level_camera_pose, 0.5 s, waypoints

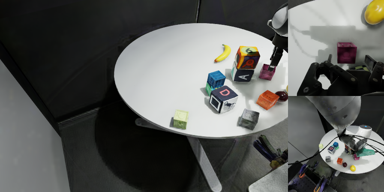R 561 586 725, 0 100 0, -52 0 -86, 88. Camera 655, -6 71 70, 100 9 0
R640646431500600500448500414088

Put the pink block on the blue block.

R640656432500600500450500413088
